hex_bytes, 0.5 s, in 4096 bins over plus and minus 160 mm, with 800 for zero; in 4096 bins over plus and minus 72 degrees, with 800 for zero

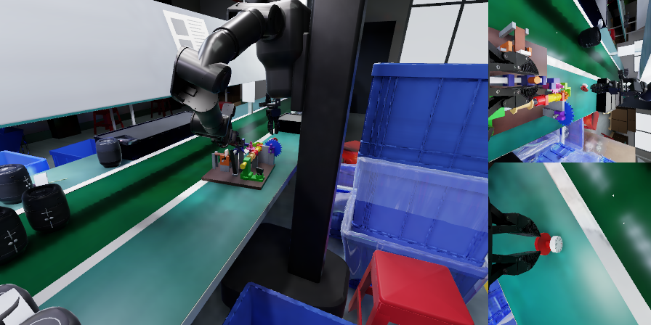R 197 442 1585, 6 99 -10, 83 0 56, 28. L -29 367 1116, 29 50 82, 94 1 -34, 20. Camera 533, 0 38 92, 100 0 0

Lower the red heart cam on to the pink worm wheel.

99A805A537FC80682650C800800800800800800FFE
